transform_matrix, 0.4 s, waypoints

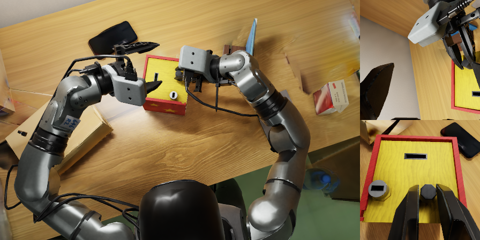R 360 -28 148, 23 76 -61, 96 -27 2, 15. L 351 22 257, 30 -88 -36, -66 8 -75, 81. Camera 97 10 942, 19 -3 -98, -15 -99 0
right matrix: 0.154 0.962 0.227 0.360 0.592 -0.273 0.758 -0.028 0.791 0.017 -0.611 0.148; gripper: 0.015
left matrix: -0.690 -0.660 0.298 0.351 -0.459 0.081 -0.885 0.022 0.559 -0.747 -0.359 0.257; gripper: 0.081

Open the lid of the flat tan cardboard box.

right matrix: 0.042 0.997 0.061 0.332 0.614 -0.074 0.786 -0.020 0.788 0.004 -0.615 0.145; gripper: 0.000
left matrix: -0.692 -0.658 0.298 0.351 -0.458 0.081 -0.885 0.022 0.558 -0.749 -0.357 0.257; gripper: 0.082
